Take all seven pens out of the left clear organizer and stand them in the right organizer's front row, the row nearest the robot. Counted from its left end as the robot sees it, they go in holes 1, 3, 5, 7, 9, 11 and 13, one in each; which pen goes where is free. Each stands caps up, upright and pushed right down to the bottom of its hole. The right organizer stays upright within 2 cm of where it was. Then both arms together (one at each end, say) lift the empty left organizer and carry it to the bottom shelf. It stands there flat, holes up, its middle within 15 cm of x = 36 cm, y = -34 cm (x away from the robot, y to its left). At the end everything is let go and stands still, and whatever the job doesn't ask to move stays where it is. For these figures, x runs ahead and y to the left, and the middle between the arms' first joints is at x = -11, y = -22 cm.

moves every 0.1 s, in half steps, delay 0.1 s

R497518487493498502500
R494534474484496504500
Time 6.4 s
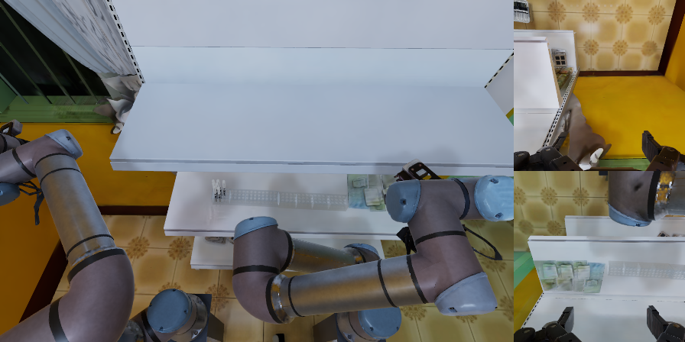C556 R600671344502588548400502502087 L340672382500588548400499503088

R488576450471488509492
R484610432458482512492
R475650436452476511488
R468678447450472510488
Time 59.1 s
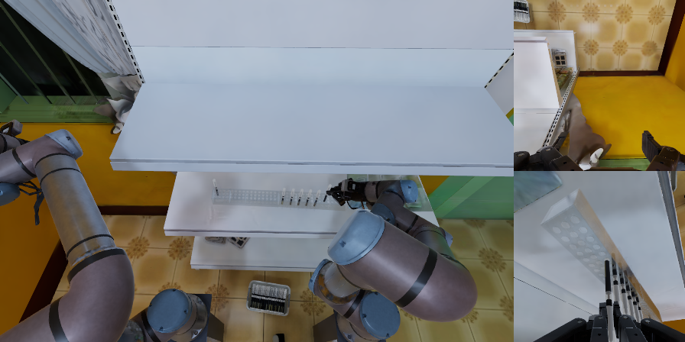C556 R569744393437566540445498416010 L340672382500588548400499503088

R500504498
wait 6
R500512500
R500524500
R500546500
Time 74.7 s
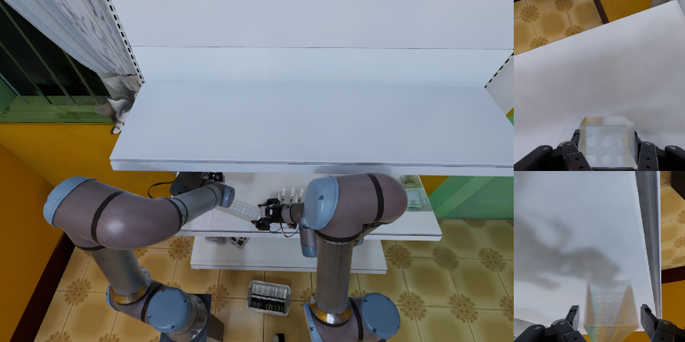C556 R491770380428563529462498408076 L433771404489599503539502592058

R491510502500500500460
R496504501500500500460
R498502500500500500460
hold
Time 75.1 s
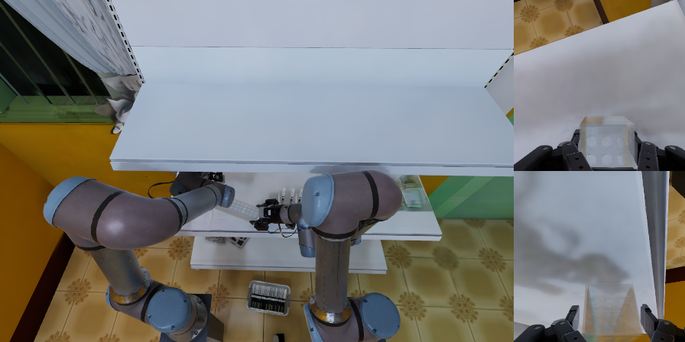C556 R491771381428563529462498408069 L433771404490599503539502592058

R498500500500500500460
R498500500500500500460
R500492498500500500460 L500494498
R501484494500500500460 L503486495
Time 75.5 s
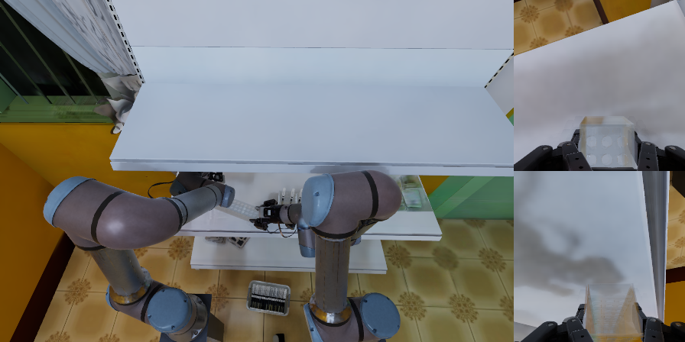C556 R490771381428563529461498408058 L433771404489599503539502592058

R502470490 L504472491
R503458486 L505458487
R505456487 L505456487
R505460489 L505460489
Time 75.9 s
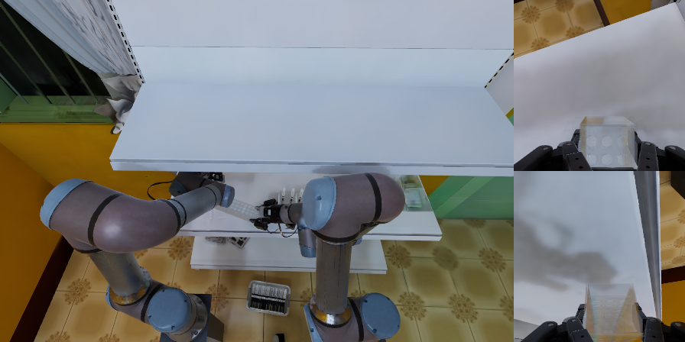C556 R491768380428563529461498408058 L434768403489599502539502592058

R502470490 L504470493
R501480494 L503480495
R501488496 L503488497
R500492498 L502492499
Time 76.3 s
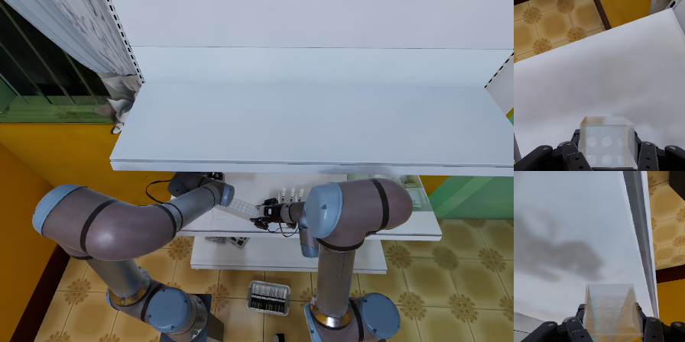C556 R491765379428563529461498408058 L434764402489599502539502592058

R500496498 L502496499
hold
hold
hold
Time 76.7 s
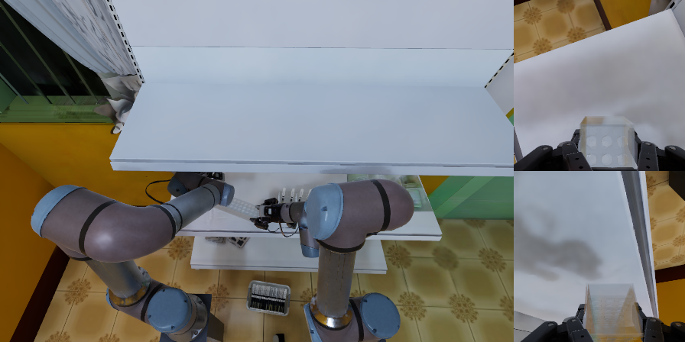C556 R491764379428563529461498408058 L434764402489599502539502592058

R504494483 L505498481499498498490
R510492468498496500490 L509496463
R526484430495492497490 L521496417495492497490
R538480400493488496490 L531496378493488496490
R554478386491484496490 L544496356491484496490
R565480382491482496490 L551496346491482496490
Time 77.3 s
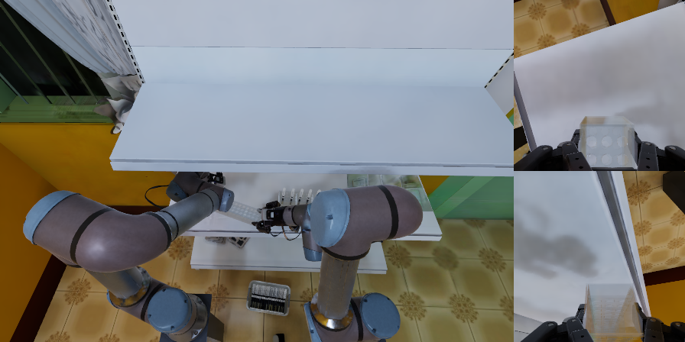C556 R496762368428565524465496406058 L438763390491600499535504594058

R569486398492480498490 L559498356491480496490
R573492413494478500490 L562500369492480498490
R575498432494478500490 L564502386494480500490
R576500445495478503490 L566502401496480501490
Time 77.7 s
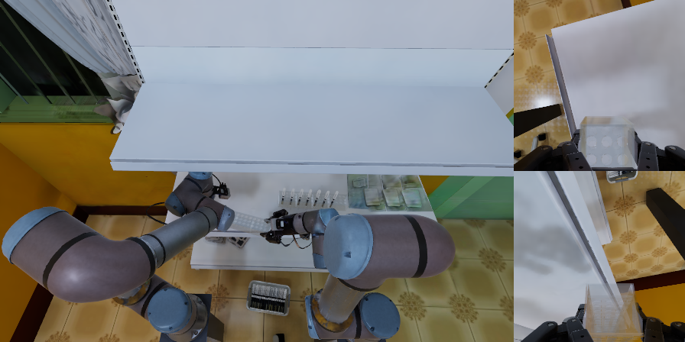C556 R503761359427567517472494404058 L444763375492600496527506596058

R577504456497480503490 L570504412495480503490
R580506462497480505490 L573504422497480503490
R585508464497482505490 L581504425497480503490
R591510465496482507490 L586504427497480503490
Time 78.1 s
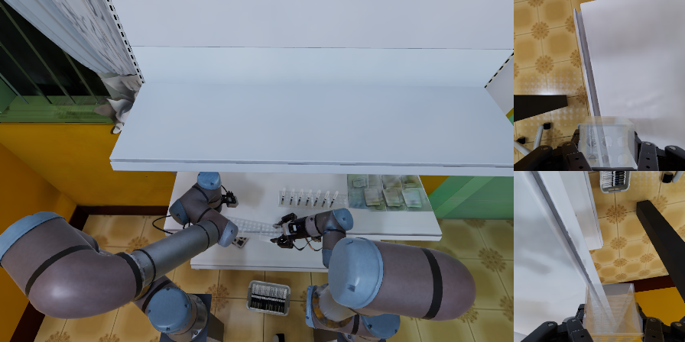C556 R513762353426566509481492402058 L452763365491599494519508598058

R602514464496482507490 L599506426497482505490
R613516462498482508490 L608508424497482505490
R628524458498484508490 L625516420497484505490
R640530453498484508490 L637520415499484506490
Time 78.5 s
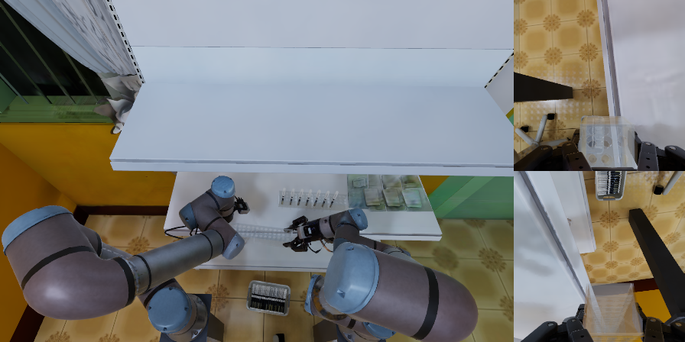C556 R526764349424564503488490401058 L465764356490599492512509599058

R655542442500486508490 L653534409499486506490
R665552434500488508490 L666546406499488506490
R671566426500490506490 L672562405500490506490
R675576420502494507490 L674576406501494504490
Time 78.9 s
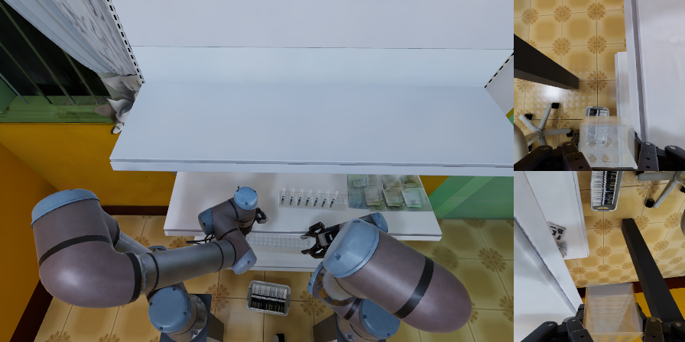C556 R545770343422563498494489401058 L483768346488599491506510599058

R671592419503496505490 L671594411
R665606420505500503490 L665610418503500503490
R654624429508502502490 L653628431506502501490
R644638437510502502490 L644642444508502500490
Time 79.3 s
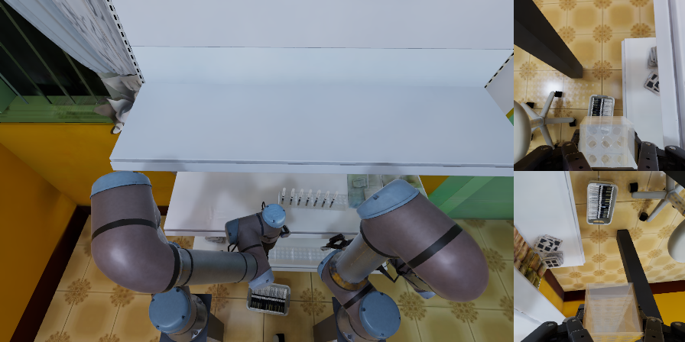C556 R566781334421561498496491401058 L504779336487599492504509600058

R627654454510504501490 L628656460510504501490
R614664467512504501490 L616668474512504501490
R599678482512504501490 L599680490512504501490
R588690493513504499490 L588690502512504501490
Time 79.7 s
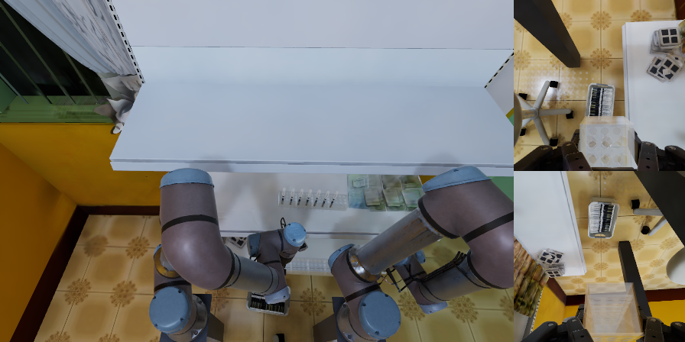C556 R583802328421561502494496400058 L521800332487599497506504600058

R575698506513504499490 L575700513513504499490
R564706514513502499490 L565706520515502500490
R554710524513502499490 L555712528513502499490
R546712530513502499490 L547714535513502499490
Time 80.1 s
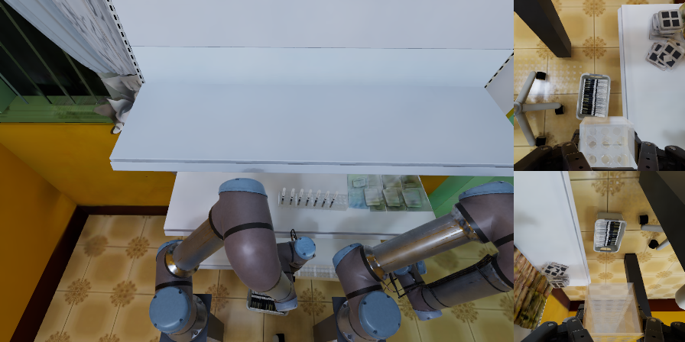C556 R592826330421561506493501400058 L530824334487599502507499600058

R538710538513502499490 L537714542513502499490
R532710545511502499490 L530714551511502497490
R523706555509504498490 L524712562509502498490
R519702565507504498490 L519710573507504498490
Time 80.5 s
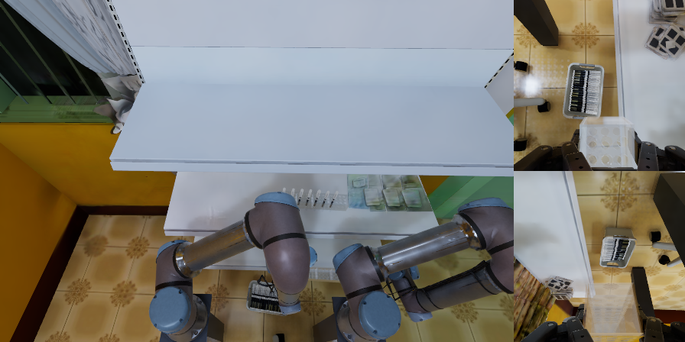C556 R596848334422561509493505400058 L535846338488599506508494600058

R514696576505506497490 L513702588505506497490
R511690587503506497490 L510696601503506497490
R506678600499508498490 L508684617499508498490
R503668610497510497490 L504676631497510497490
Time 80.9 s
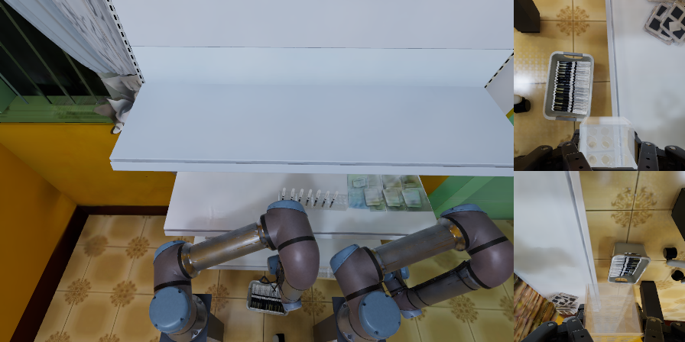C556 R598874345423563512490507401058 L537873351490599508510493599058

R500656622494512499490 L502662647494512499490
R496646629492512500490 L500654657490512499490
R494630630490514499490 L495640660490514499490
R490618629490514499490 L493628659488514499490
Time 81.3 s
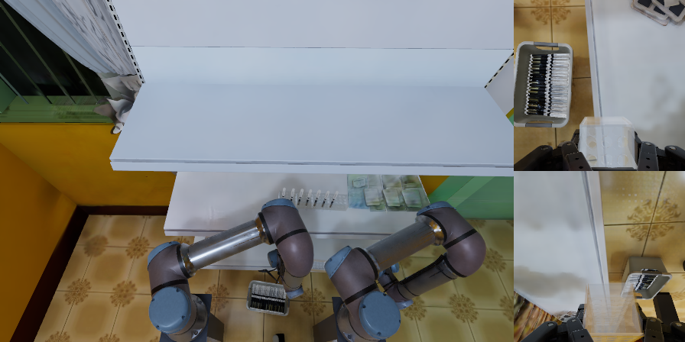C556 R599890358424564514486505401058 L538890367491599506515495599058

R489604611490512499490 L492614636490512499490
R489594594492510500490 L492604613492510500490
R492582566494506500490 L492588581494506500490
R493572544 L493578552
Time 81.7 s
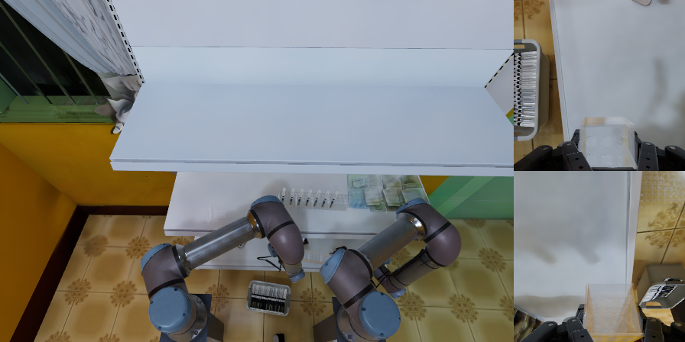C556 R598902371425565515481501402058 L538903383491600503519499598058

R494556525 L492558531
R495540513 L494544517
R494528507 L494530509
R495518503 L495520505
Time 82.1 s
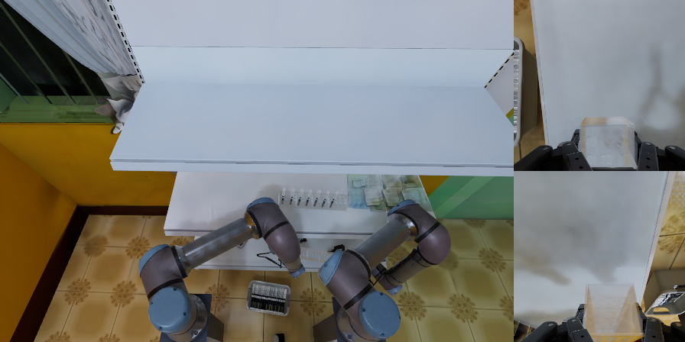C556 R598909374425565515480500402058 L538909386491600502520500598058

R496512501 L496514501
R496506499 L496508501
R496504499 L496506501
R496502499 L494504499
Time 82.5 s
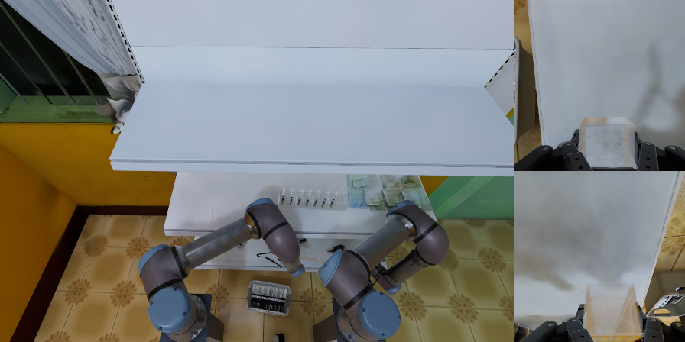C556 R598910375425565515480500402058 L538911386491600502520500598058

R496502499500500502518 L494504499500500500519
R496502499500500502518 L494502499500500500519
R496500499500500500518 L496502499500500500519
R498500500500500500518 L498500500500500500519
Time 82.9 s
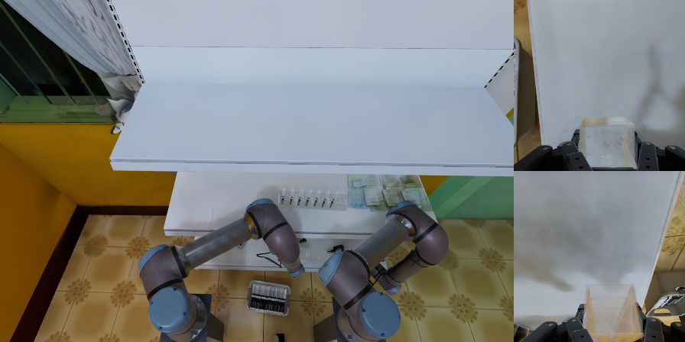C556 R597910375425564515480500402058 L537911386491600501520500598058

R500498500500500500518 L498500500500500500518
R500498498500500500505
R513482497 L500482500
R524468496 L502466500
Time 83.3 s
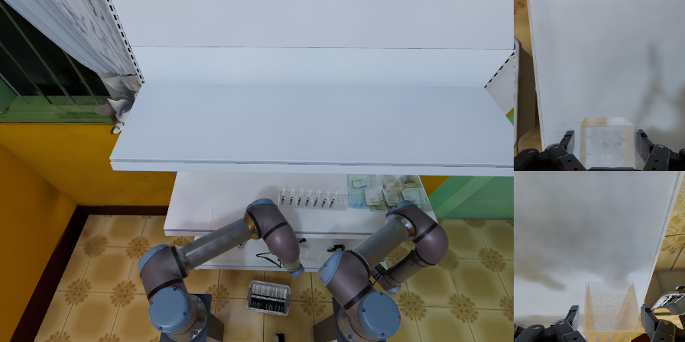C556 R597910374425564515480499402076 L536911386491600501520501598077

R541446494 L506442501
R556428491 L514420503
R556428491 L512418503
R554430491 L512422501
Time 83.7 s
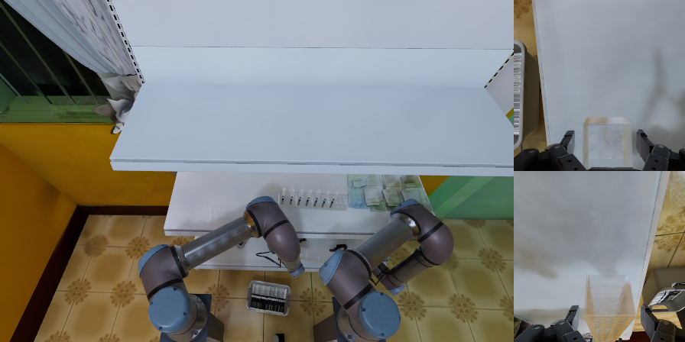C556 R601904373425564515480499402076 L537905386491600501520501598077

R539448493 L512442501
R528466497 L510462501
R517480498 L508476500
R510490501 L508486502
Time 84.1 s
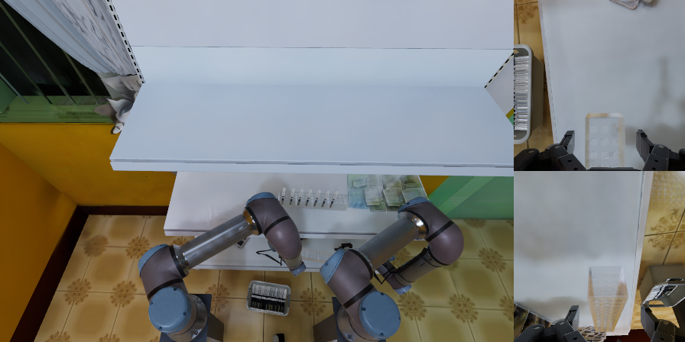C556 R606898372425564515480499402076 L537898386491600501520501598077

R508494500 L506490501
R506496501 L508494502
R506498501 L506494501
L504496499
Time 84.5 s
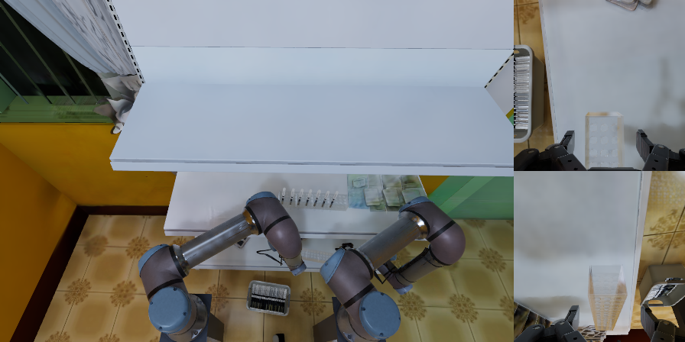C556 R606897373425564515480499402076 L538898386491600501520500598077

L504498501
hold
hold
hold
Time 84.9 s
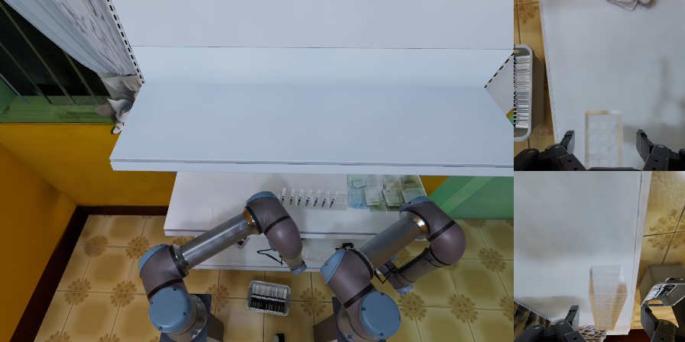C556 R606897373425564515480499402076 L538897386491600501520500598077

hold
hold
hold
hold
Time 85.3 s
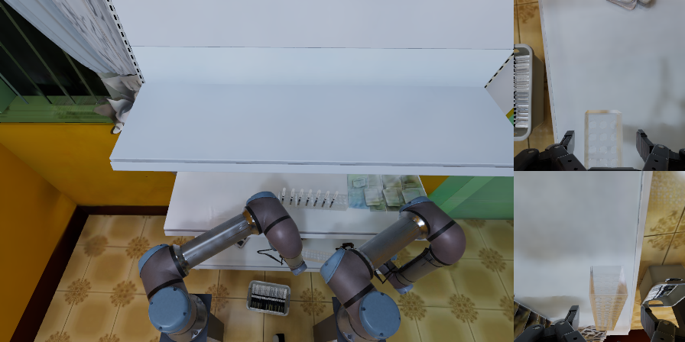C556 R607897373425564515480500402076 L538897386491600502520500598077

hold
hold
L497502497
hold
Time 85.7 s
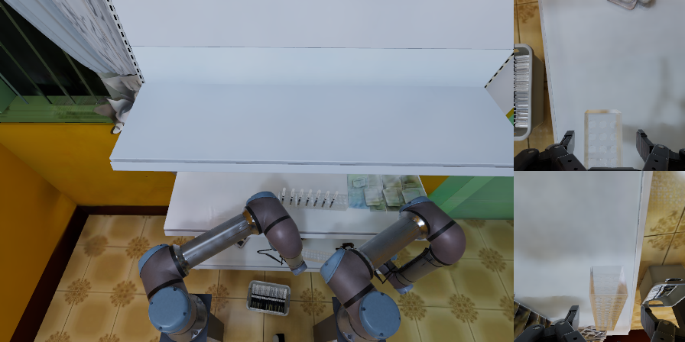C556 R607897373425564515480500402076 L538897386491600502520500598077

hold
hold
hold
hold
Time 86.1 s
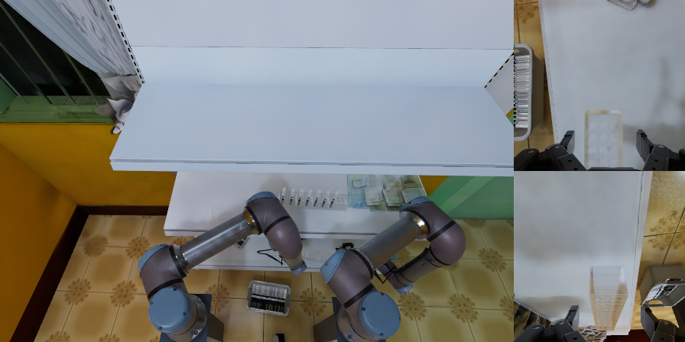C556 R607897373425564515480500402076 L538897386491600502520500598077

done
